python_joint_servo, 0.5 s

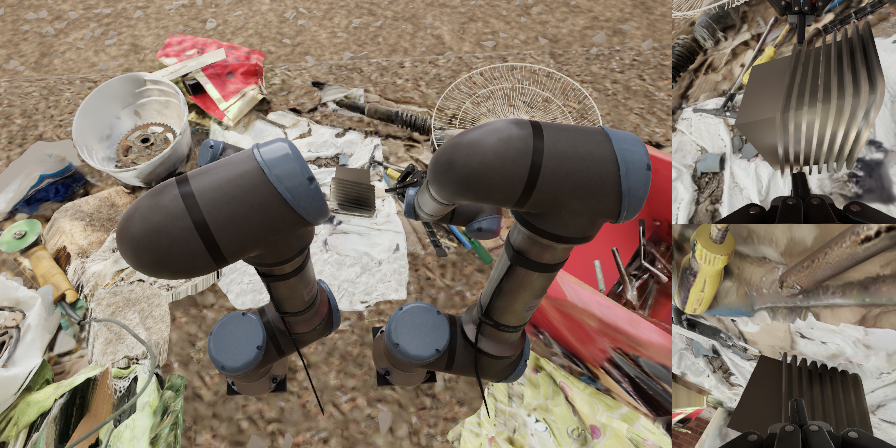R joints -103 -109 -137 -14 143 77, 430 -191 76, 28 76 -59, -94 8 -34, 0. L joints -65 -93 -136 -51 44 130, 450 22 103, 19 -71 -68, -94 7 -33, 0. Camera -188 -23 984, 50 -1 -87, -6 -100 -2
right.servo_j([-1.795, -1.901, -2.398, -0.239, 2.502, 1.345])
right.gripper.move(0.000)
left.servo_j([-1.139, -1.623, -2.372, -0.892, 0.770, 2.275])
left.gripper.move(0.000)

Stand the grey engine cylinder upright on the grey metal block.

right.servo_j([-1.797, -1.914, -2.402, -0.210, 2.508, 1.359])
left.servo_j([-1.141, -1.638, -2.381, -0.892, 0.762, 2.312])
